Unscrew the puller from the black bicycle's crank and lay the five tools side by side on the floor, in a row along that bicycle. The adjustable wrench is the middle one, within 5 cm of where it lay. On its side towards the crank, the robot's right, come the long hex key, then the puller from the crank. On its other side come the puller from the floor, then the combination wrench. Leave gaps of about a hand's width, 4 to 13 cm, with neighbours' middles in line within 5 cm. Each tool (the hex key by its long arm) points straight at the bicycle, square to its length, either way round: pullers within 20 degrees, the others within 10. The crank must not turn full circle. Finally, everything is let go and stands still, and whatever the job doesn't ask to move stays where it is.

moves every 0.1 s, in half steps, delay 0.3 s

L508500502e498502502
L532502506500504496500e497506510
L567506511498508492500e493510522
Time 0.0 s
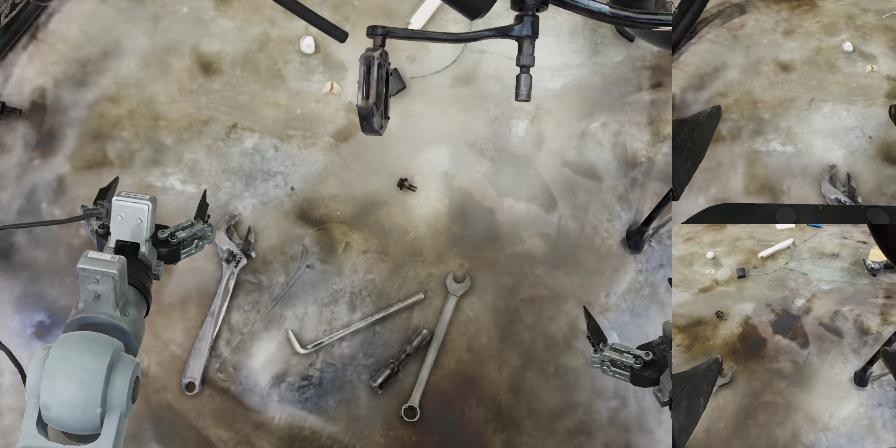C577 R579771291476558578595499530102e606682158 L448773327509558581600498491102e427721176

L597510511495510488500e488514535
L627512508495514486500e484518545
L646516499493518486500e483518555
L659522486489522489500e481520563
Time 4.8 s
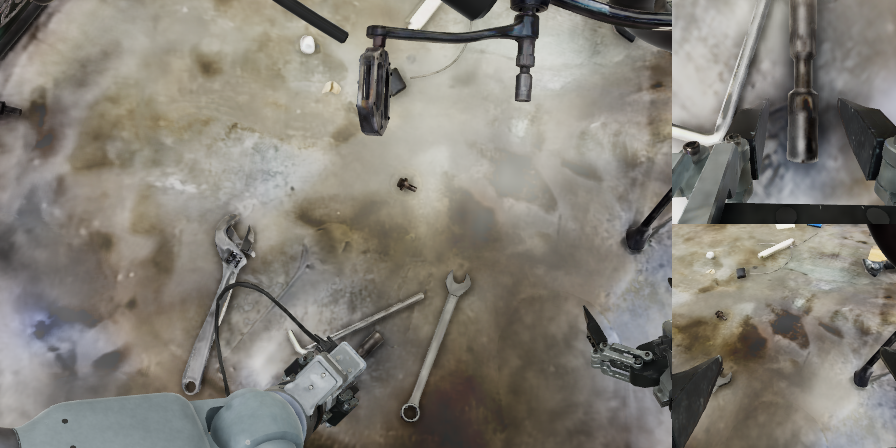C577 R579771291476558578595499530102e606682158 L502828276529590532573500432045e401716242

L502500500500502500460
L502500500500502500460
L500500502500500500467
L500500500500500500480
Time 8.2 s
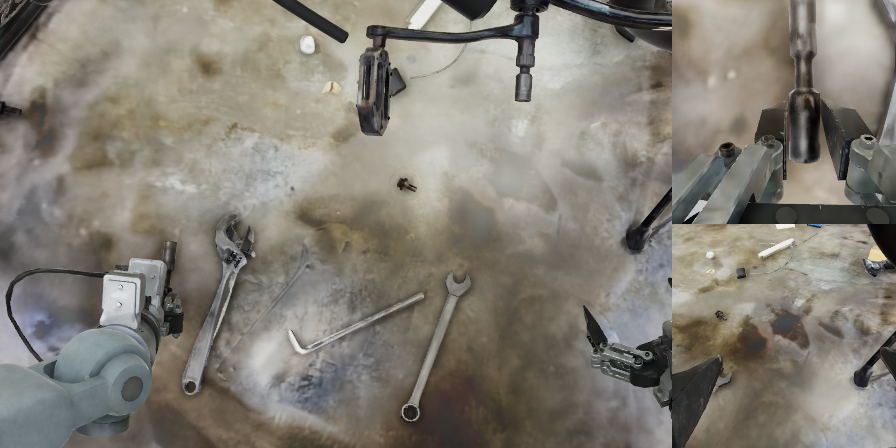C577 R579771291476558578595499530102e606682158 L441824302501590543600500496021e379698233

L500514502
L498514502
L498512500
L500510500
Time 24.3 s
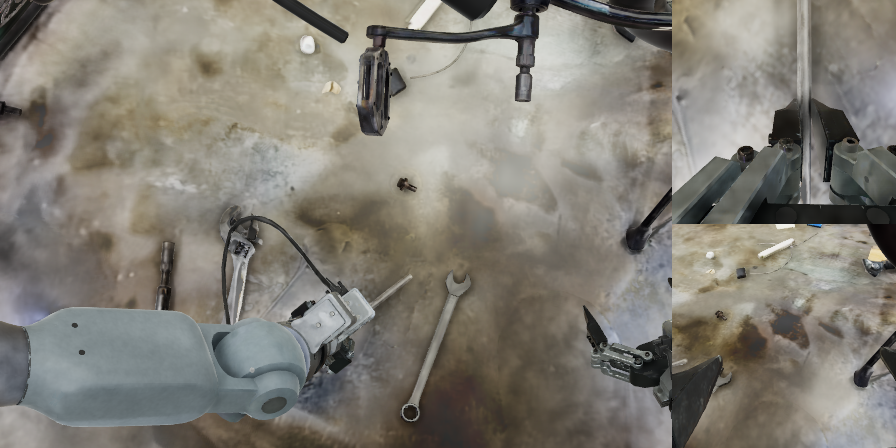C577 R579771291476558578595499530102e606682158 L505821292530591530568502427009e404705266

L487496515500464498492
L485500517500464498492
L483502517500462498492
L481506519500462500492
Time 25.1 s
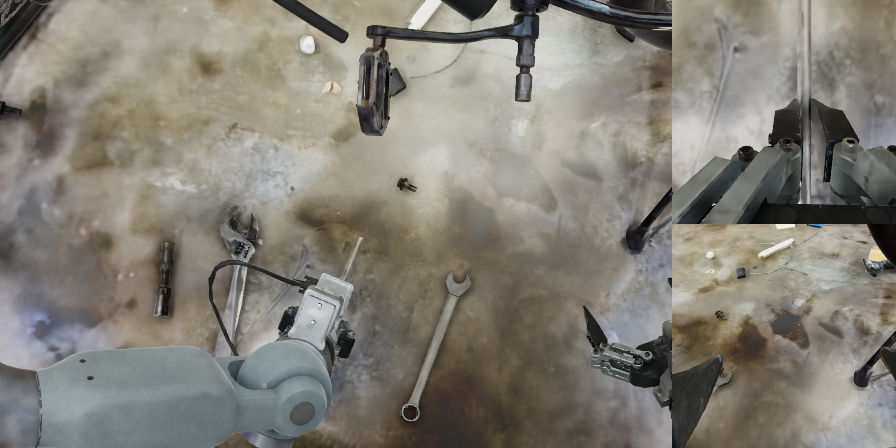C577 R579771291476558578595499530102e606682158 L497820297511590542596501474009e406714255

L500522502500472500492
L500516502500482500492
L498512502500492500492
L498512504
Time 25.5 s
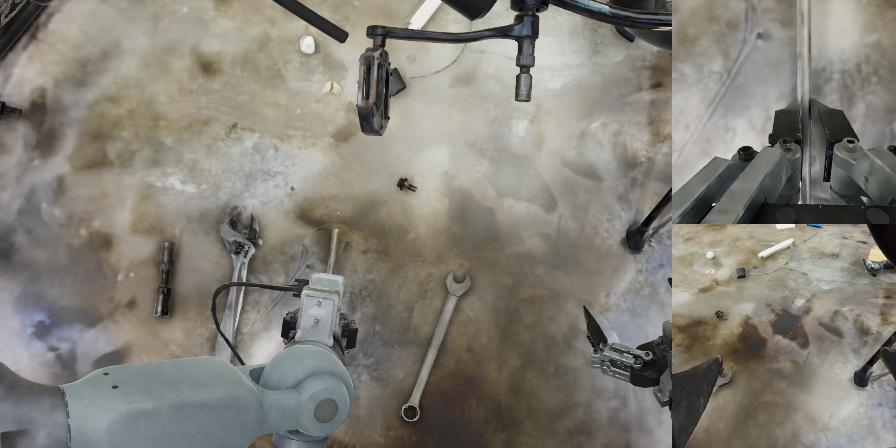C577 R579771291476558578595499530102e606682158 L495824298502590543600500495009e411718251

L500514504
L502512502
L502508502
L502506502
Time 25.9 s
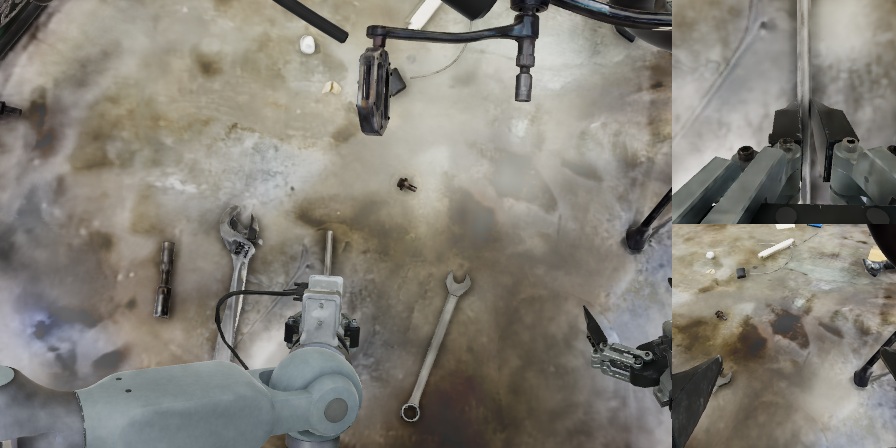C577 R579771291476558578595499530102e606682158 L494827298499590543600501500009e413720250

L502502502
hold
L504498502
hold
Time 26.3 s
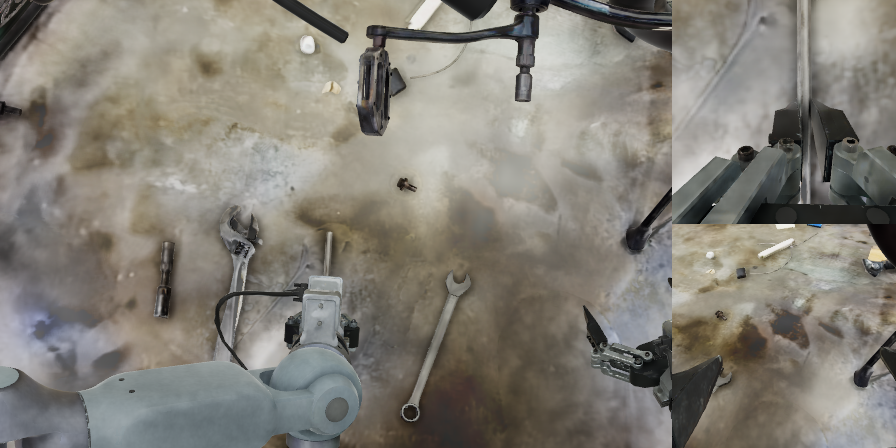C577 R579771291476558578595499530102e606682158 L494829298499590543600501500009e414721250

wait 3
L500500502500500500536
L500500502500500500536
L500500500500500500530
L500500500500500500511
hold
hold
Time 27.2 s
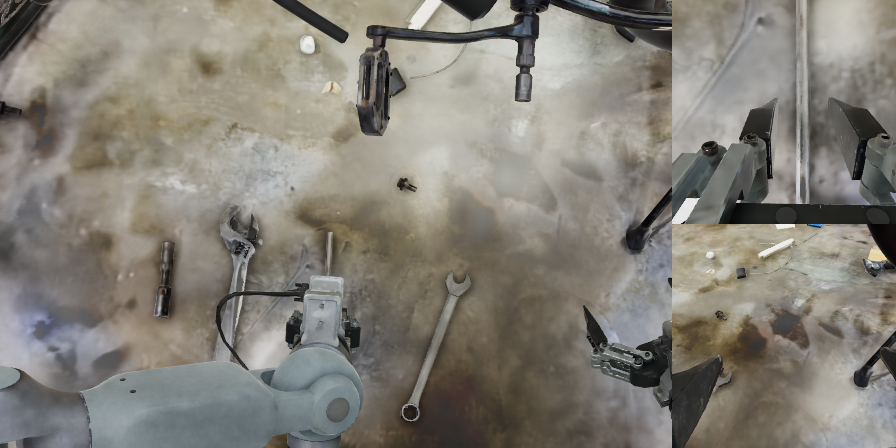C577 R579771291476558578595499530102e606682158 L495828298500590543600500500038e414721250

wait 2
L500478500
L500458500
L516444501500508498500
L530440500500514498500
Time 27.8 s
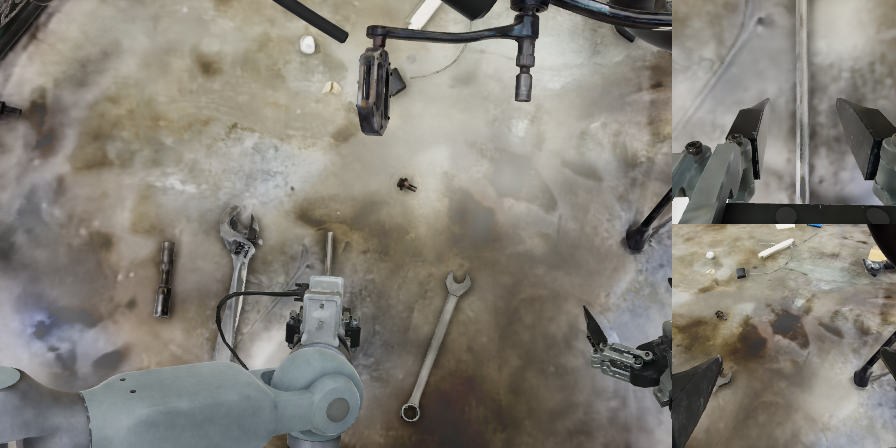C577 R579771291476558578595499530102e606682158 L495827298499590543600501500043e414720250

L548458498500514500500
L562478493500514500500
L568488491498514500500
L560492497500512500500
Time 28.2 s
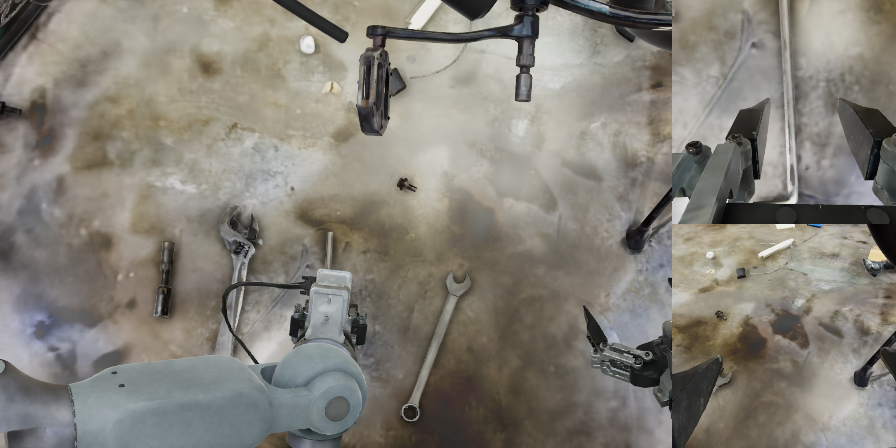C577 R579771291476558578595499530102e606682158 L498818298502590544600501495043e413719252

L560492499500512500500
L562492495500512500500
L562490497500512502500e544512504
L558492495500512502500e544512502
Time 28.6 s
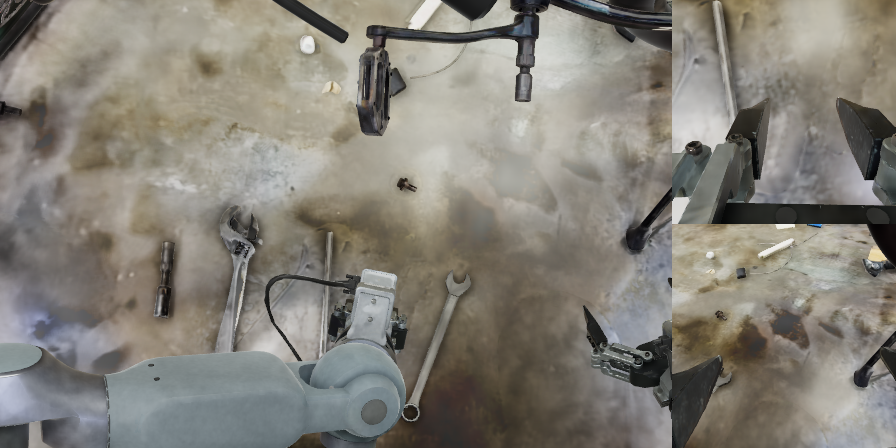C577 R579771291476558578595499530102e606682158 L514815297507590543599500484043e421721255

L534496498
L528498499500504500500
L530498498500506500500
L536494498500508500500
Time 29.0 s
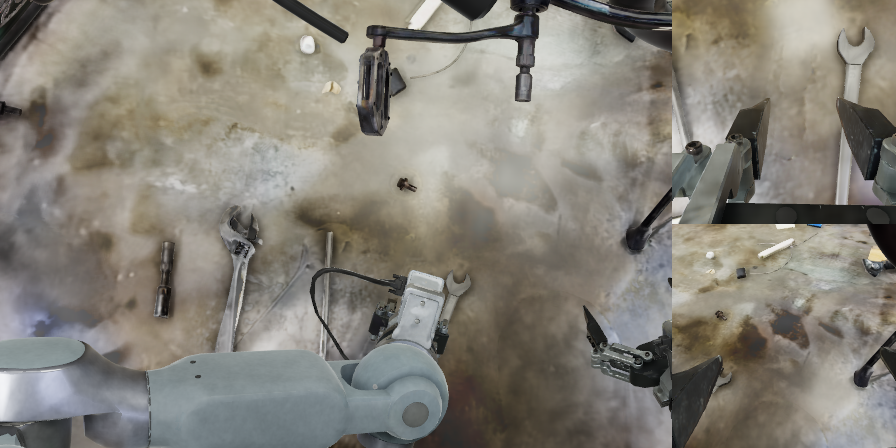C577 R579771291476558578595499530102e606682158 L525813296510590542597500477043e429722257

L522498499500506502500
L518498499
L516498497498504500500
L516498497
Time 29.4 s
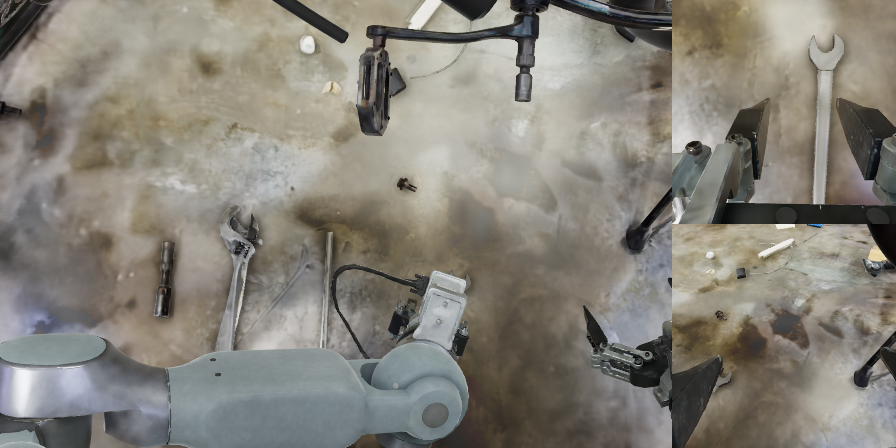C577 R579771291476558578595499530102e606682158 L531812296512590542596500473043e433723258

L512500499500504502500
L514500497
L512500499
L510498499500502500500
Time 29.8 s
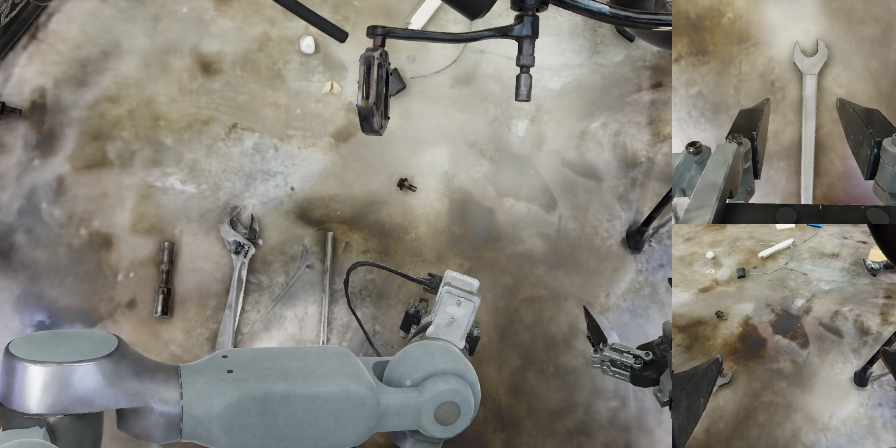C577 R579771291476558578595499530102e606682158 L535812296513590541596500471043e436723258

Le502504492
Le497504490
hold
hold
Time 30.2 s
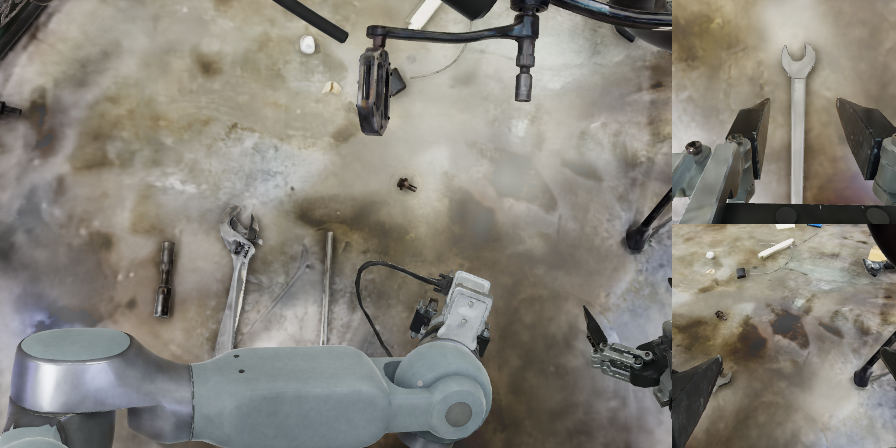C577 R579771291476558578595499530102e606682158 L537811296513590542595500470043e438723259

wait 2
L498522498
L498540500
L494554500500502502500
L498550500
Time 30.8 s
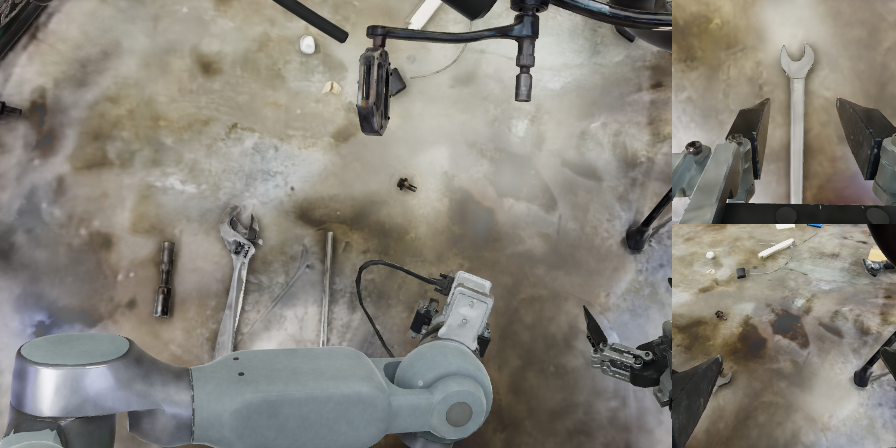C577 R579771291476558578595499530102e606682158 L537812296513590541595500470043e438724258

L496542498
L498534498
L498528498
L498522500
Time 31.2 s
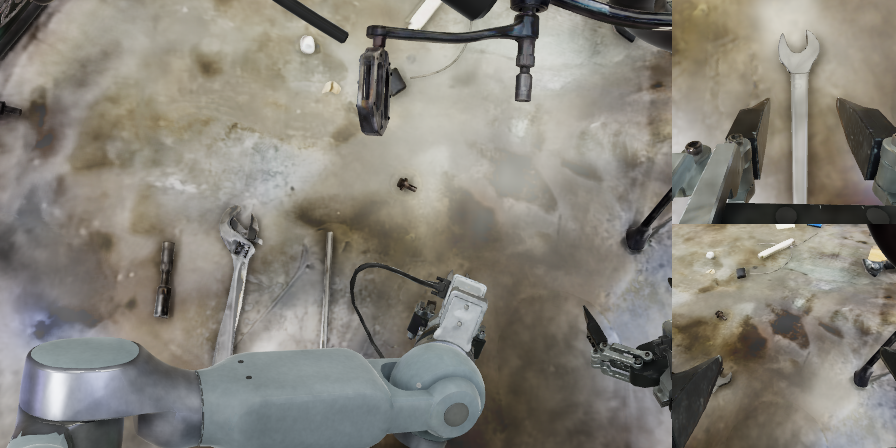C577 R579771291476558578595499530102e606682158 L537820296514590541595500469043e439725257

L498518498
L500516498
L500516498
L500516500e505506486
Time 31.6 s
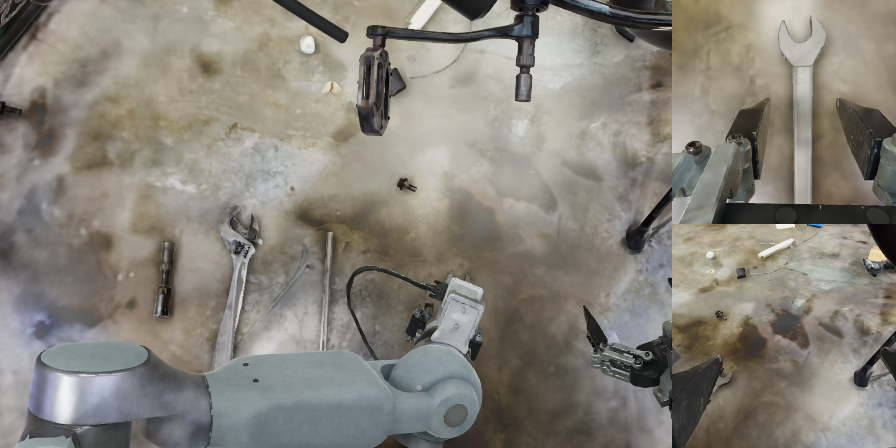C577 R579771291476558578595499530102e606682158 L536825296513590541595500469043e441725256

L500514500e505508486
L500512496
L502504500
L498504498
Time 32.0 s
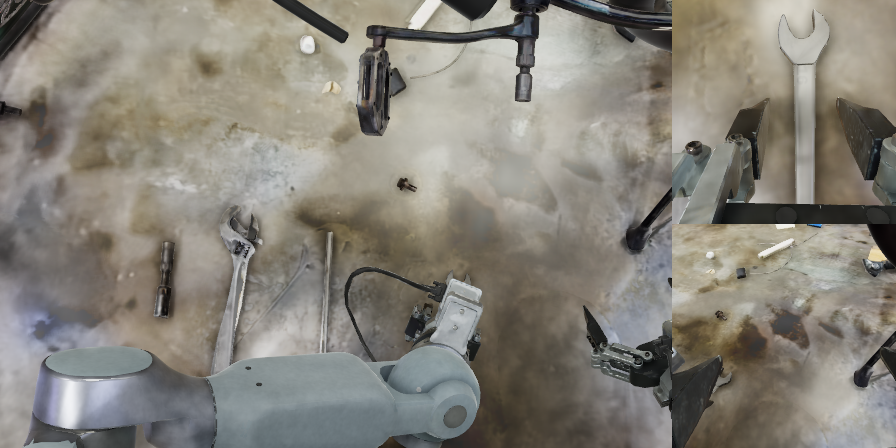C577 R579771291476558578595499530102e606682158 L536829296513590541595500469043e442726254

L498504498
L498504498
L498504498
L496504498
L496504498
L496504498
L498504498
L498504498
L496504498
L496504498
L496504498
L496504498498500500460
L496504498498500500460
L494504498500500502467
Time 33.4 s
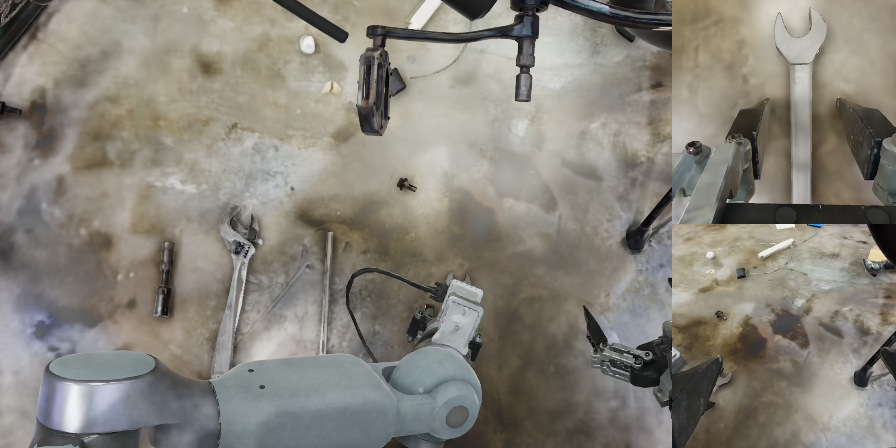C577 R579771291476558578595499530102e606682158 L537829296514590542595500469043e443726254

L494502498500500502485
L494502498500500502485
L496502498500500500485
L496480498
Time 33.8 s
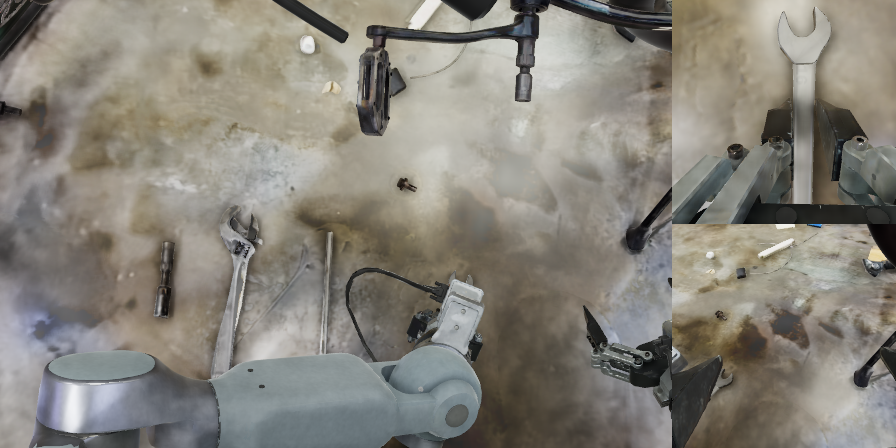C577 R579771291476558578595499530102e606682158 L537829296514590541595500469016e442726254

L496458498
L500436504500498498490
L503424512502496496490
L475450517502494496490
L455474518502496496490
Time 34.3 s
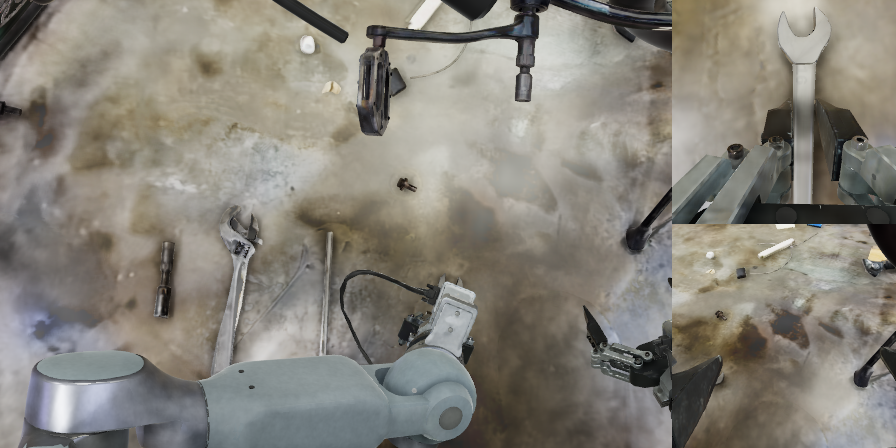C577 R579771291476558578595499530102e606682158 L534824295511591540595502470016e438726254

L441490523502496498490
L445488525502496496490
L449486523502496496490
L443488523502494496490
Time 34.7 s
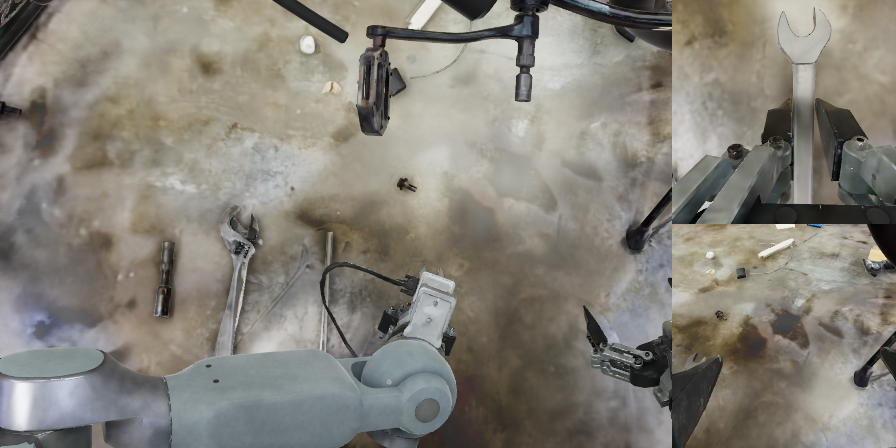C577 R579771291476558578595499530102e606682158 L523820298509591541596502473016e429724254

L447488523502496496490e447486487
L445490525502496496490
L445490521500496496490
L443490521500496498490
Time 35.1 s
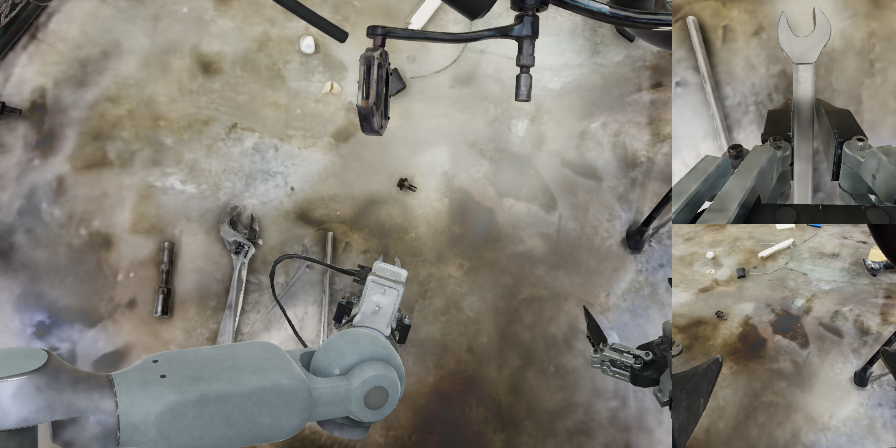C577 R579771291476558578595499530102e606682158 L511820301509591542597502476016e419721254

L445490523502496498490
L445490525504496496490
L443490525502494496490
L441490527502494498490
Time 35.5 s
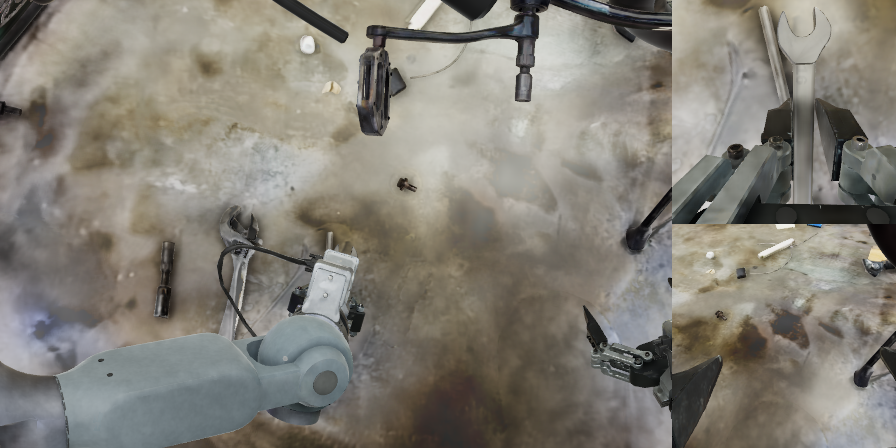C577 R579771291476558578595499530102e606682158 L497820304508591541598502478016e409717251

L445488527
L445490525502496498490
L443490527504496498490
L445490529504496496490
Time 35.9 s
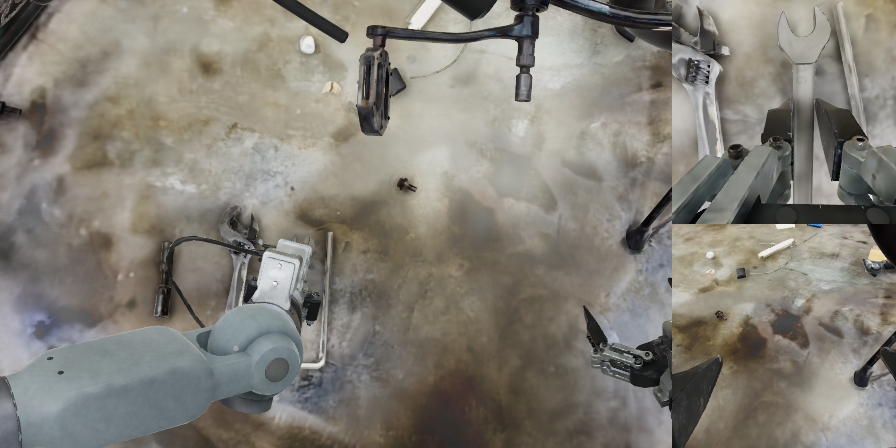C577 R579771291476558578595499530102e606682158 L483820307506591541598501482016e400712249

L441490527502496498490
L441490529502494498490
L443490527502496498490
L441492527502496498490
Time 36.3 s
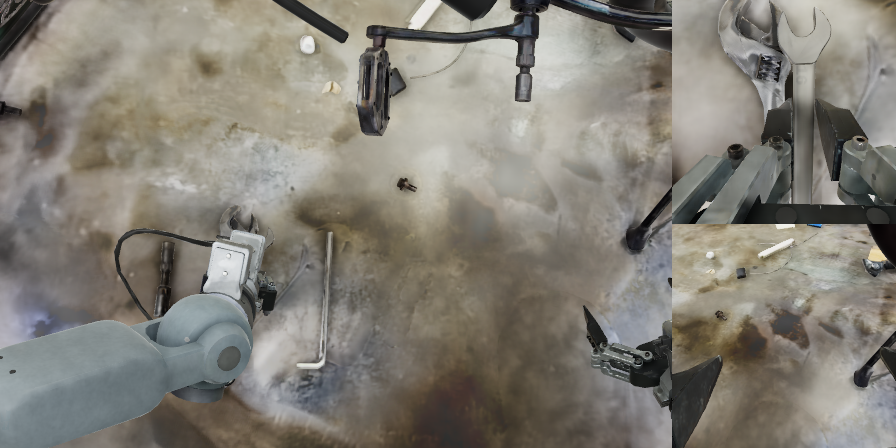C577 R579771291476558578595499530102e606682158 L467820310505591542599501485016e391706247

L439494527504494498490e473478483
L439494527504494498490e475480483
L437494525
L437494525502496500490
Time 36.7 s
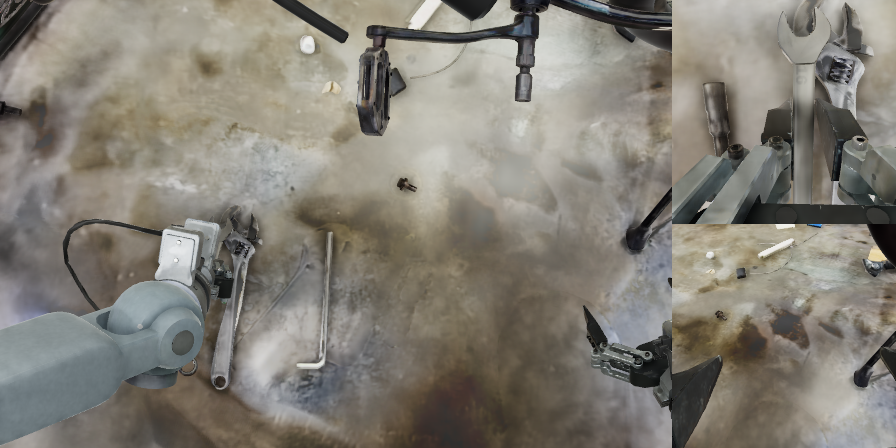C577 R579771291476558578595499530102e606682158 L456820313504591542599501488016e386701245

L437494527
L441494527502496498490
L435494529502494498490
L435494529502494500490
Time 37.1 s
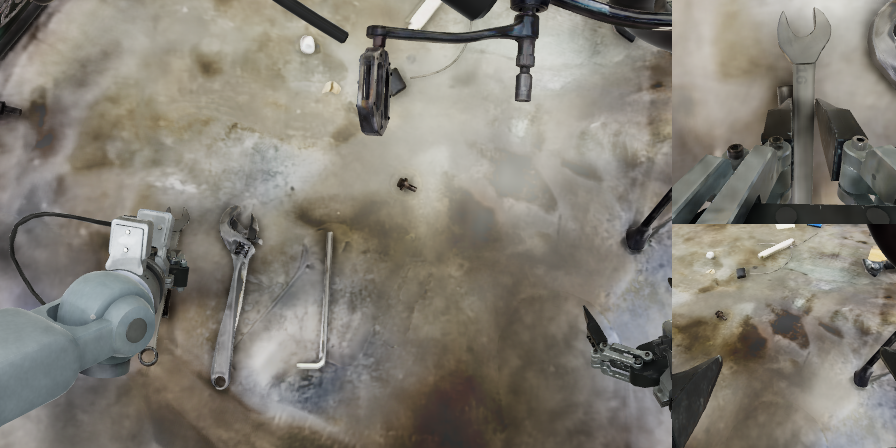C577 R579771291476558578595499530102e606682158 L440821317503591542600501491016e380696242

L439492529
L449494527502496498490
L461494522
L481506517
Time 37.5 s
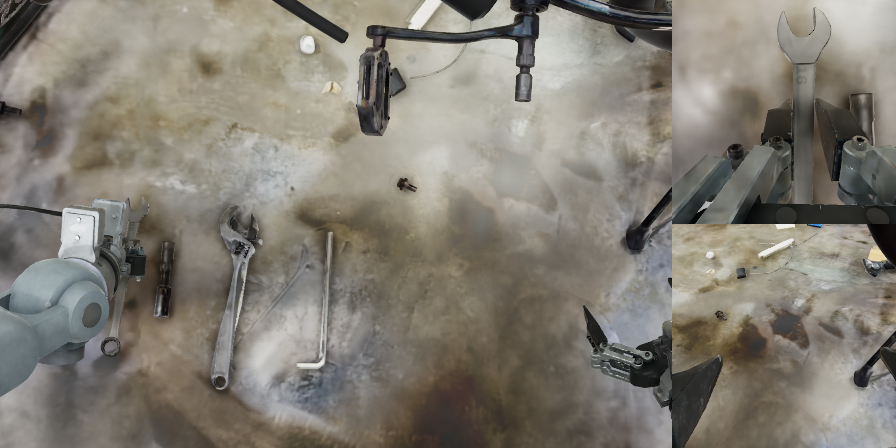C577 R579771291476558578595499530102e606682158 L426821320502591542600501495016e377692241

L493516514504498500490
L499520514
L502518508
L502508508
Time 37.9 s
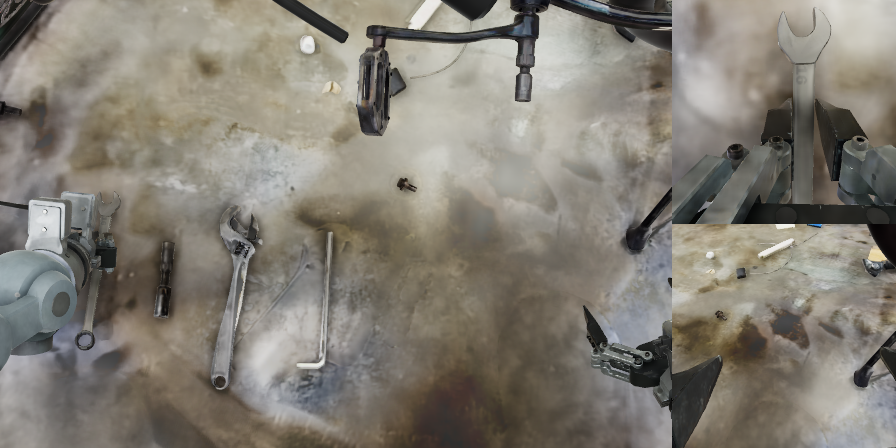C577 R579771291476558578595499530102e606682158 L419823323500590543600501497016e376690241

L508506508
L512508507
L514512507
L510510507
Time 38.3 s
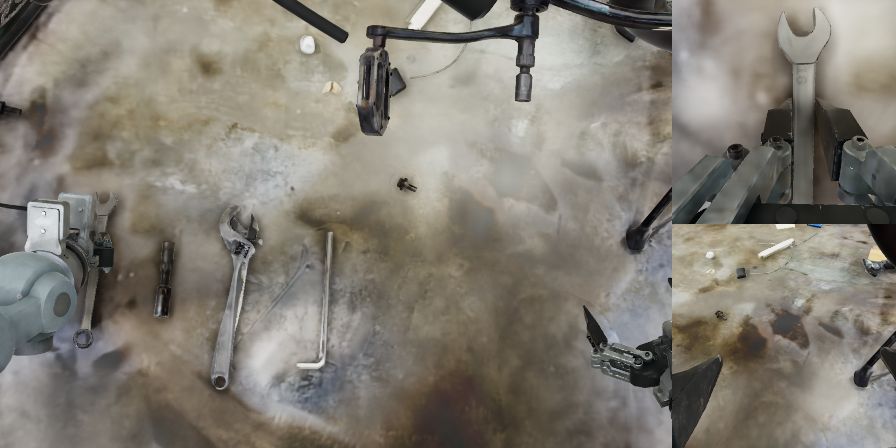C577 R579771291476558578595499530102e606682158 L418826323500590543600501498016e378692241

L510508505
L510504505
L512500507
L512498507
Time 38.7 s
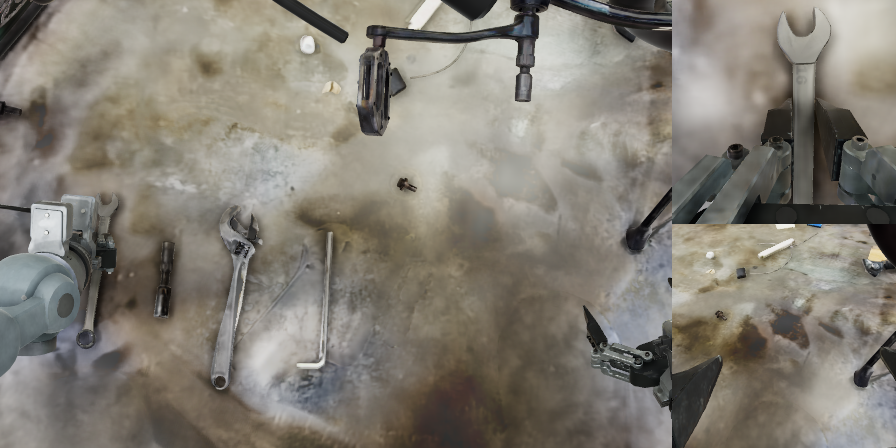C577 R579771291476558578595499530102e606682158 L418828323500590543600501498016e379694242

L512496507
L512496507
L512496507
L510496505
L506498506
L504498504
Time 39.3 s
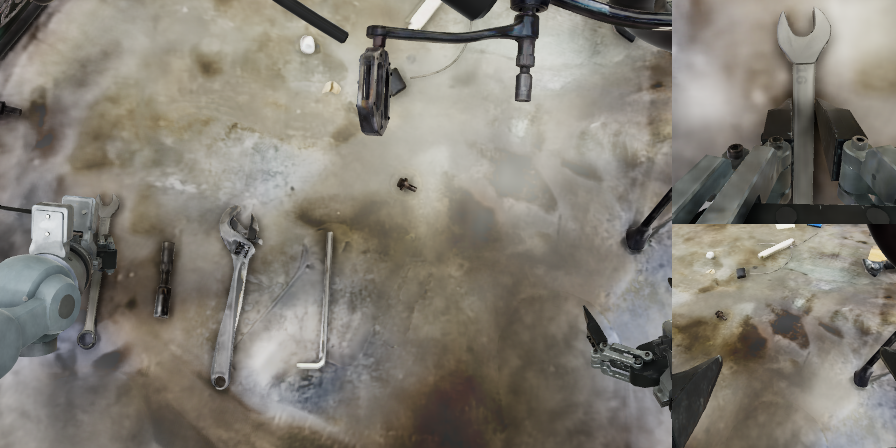C577 R579771291476558578595499530102e606682158 L418829323500590543600501497016e379694242

L502498504
hold
hold
hold
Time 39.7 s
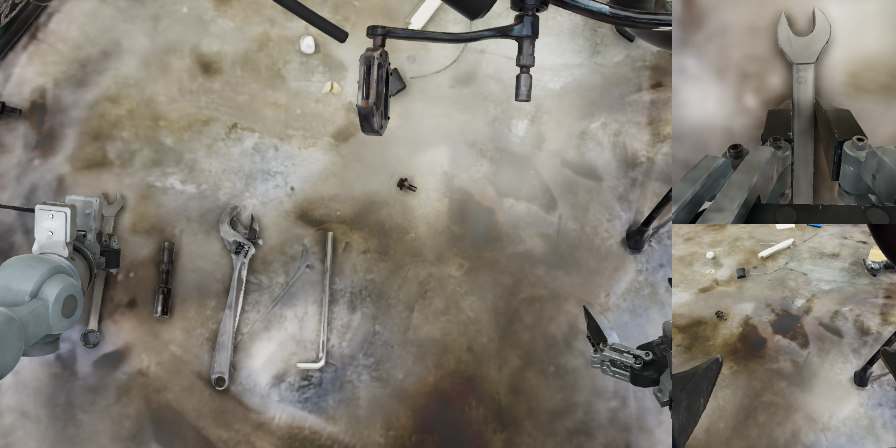C577 R579771291476558578595499530102e606682158 L419829323501590543600501497016e379695242

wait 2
R500500500500500500460 L500500500500498500529
R500500500500500500460 L500500500500498500529
R500500500500500500460 L502500498498500500525
R500500500500500500471 L502502496498500500508
R500500500500500500483
